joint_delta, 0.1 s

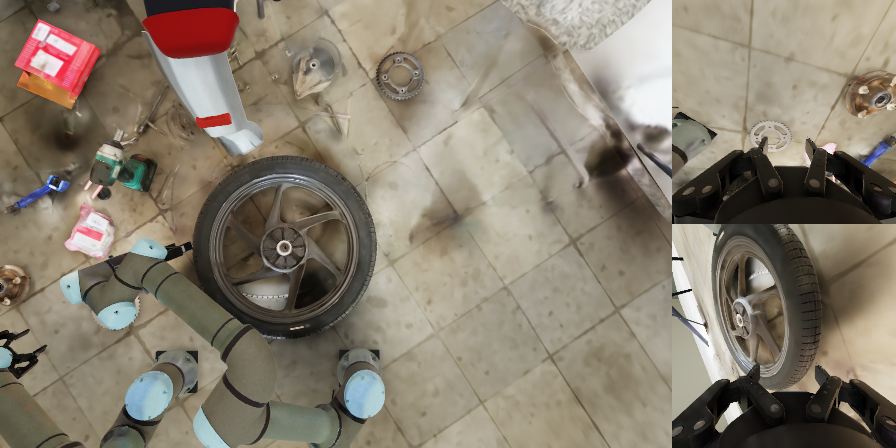R joints 145 -45 58 -80 -129 54, 423 239 145, 33 -62 -71, -5 75 -66, 88. L joints 152 -97 120 -106 -113 109, 149 651 178, 29 -28 -91, 69 72 0, 64. Camera 449 -196 1374, 3 -2 -100, 0 -100 2

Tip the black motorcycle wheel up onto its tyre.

R529631330686456604500 L500500500500500500501
